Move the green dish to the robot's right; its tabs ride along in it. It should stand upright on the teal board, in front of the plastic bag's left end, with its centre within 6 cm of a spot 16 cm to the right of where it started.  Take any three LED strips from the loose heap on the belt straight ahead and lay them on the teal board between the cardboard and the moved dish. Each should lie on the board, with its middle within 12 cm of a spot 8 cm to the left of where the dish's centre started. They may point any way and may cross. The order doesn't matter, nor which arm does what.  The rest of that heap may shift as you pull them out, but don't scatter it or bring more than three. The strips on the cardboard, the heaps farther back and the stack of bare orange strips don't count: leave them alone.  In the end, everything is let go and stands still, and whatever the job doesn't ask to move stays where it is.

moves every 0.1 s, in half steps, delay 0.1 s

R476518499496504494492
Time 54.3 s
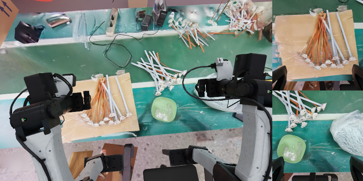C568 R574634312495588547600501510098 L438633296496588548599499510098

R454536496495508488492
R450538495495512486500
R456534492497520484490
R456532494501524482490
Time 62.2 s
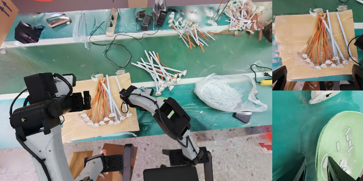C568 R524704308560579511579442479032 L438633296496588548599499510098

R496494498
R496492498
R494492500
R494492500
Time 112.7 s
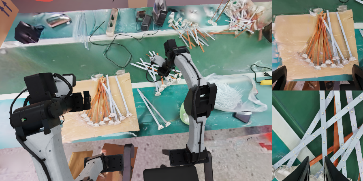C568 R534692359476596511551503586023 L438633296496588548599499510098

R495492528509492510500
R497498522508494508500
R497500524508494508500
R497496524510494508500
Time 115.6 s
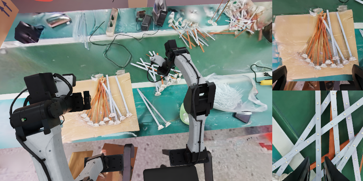C568 R533695362472595513547502588023 L438633296496588548599499510098

R498496502
R498496502
R500508502
R500520502
R502528496
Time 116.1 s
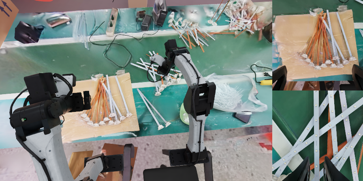C568 R533694364471594516547500588023 L438633296496588548599499510098

R505530486494502500500
R505532484492502500500
R505530486494502500500
R505532486494502500500
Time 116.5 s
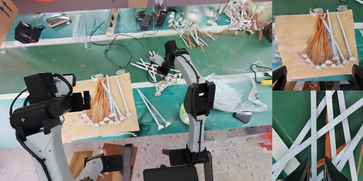C568 R533697364471594517547499588023 L438633296496588548599499510098

R505534484492502500500
R505532484492502500500
R505532486492502500500
R505530484492502500500
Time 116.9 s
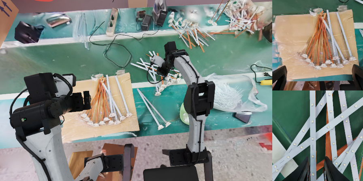C568 R533699365471594517547499588023 L438633296496588548599499510098

R505526484492502500500
R505526482492502500500
R505522484492502500500
R505522484492500500500
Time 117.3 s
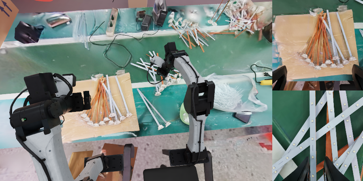C568 R533700364471594517547499588023 L438633296496588548599499510098

R503520486492502500500
R503518486492500500500
R503520486492500498500
R503520486492500498500
R503520486492502498500
R503518486494502498500
R503518486494502498500
R503518484492502498500
R503518484492502498500
R503518486492500498500
R503518486492502498500
R503518486494502498500
R503518486494502498500
R503518484492500498500
R503518484492502498500
R503518486492502498500
R503518486492500498500
R503518486492502498500
R503518486494502498500
R503518486494500498500
R503522486492502498500
R503524484492502498500
R503524486492502498500
R503524484492500498500
R503524486492500498500
R503524486492502498500
R503522486492502498500
R503522486492500498500
R503522486494502498500
R503522486494502498500
R503522484492502498500
R503520484492502498500
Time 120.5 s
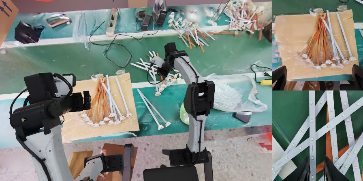C568 R533700365470594517547499588023 L438633296496588548599499510098

R503520484492502498500
R503520484492502498500
R503520484492500498500
R503520484492502498500
R503520484492502498500
R503520484492500498500
R503518486492500498500
R503518486494502498500
R503518486494502498500
R503518486494502498500
R503514490
R503512490
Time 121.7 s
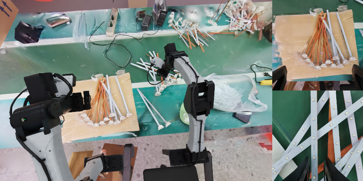C568 R533701364471594516547500588023 L438633296496588548599499510098

R503512490
R503512490
R502512492
R502512492
R502510492
R502510492496500500495
R502512492496500500495
R502510492496500500490
R502510492496502500491
R502510492496500500492
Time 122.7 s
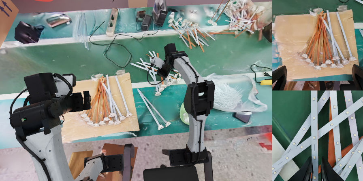C568 R533701364471594516547500588013 L438633296496588548599499510098

R502510492496500500494
R502510492496502500495
R502510492496502500495
R502510492496500500495
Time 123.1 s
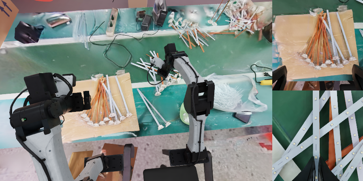C568 R533701364471594516547500588008 L438633296496588548599499510098

R502510492496500500505
R500486494502500500500
R500460496506502502500
R500430498514502505500
R500400500520502505500
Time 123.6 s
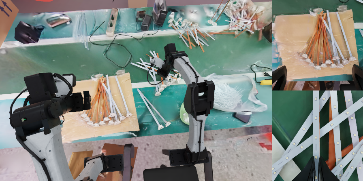C568 R533701363471594516547500588008 L438633296496588548599499510098

R501374482520512507500
R504364464516522509500
R507380438504536508500
R510400422496544508500
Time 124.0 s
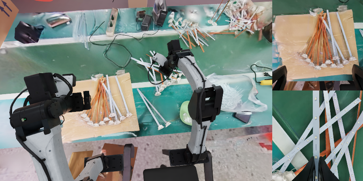C568 R534686361469592524552495585008 L438633296496588548599499510098

R512424417490546505500
R510434420488544503500
R505454446492532502500
R504470470496522500500
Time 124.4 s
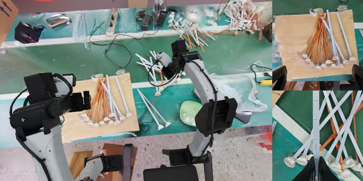C568 R536675350471592526567500574008 L438633296496588548599499510098

R503486482498512500500
R503492482498508498500
R501490482
R501488484
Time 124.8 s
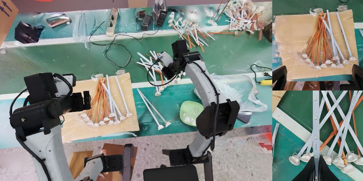C568 R536673349472592527571502570008 L438633296496588548599499510098

R501488484
R501486484
R501486484
R501486484
R501486484
R501486484
R501486484
R501486484
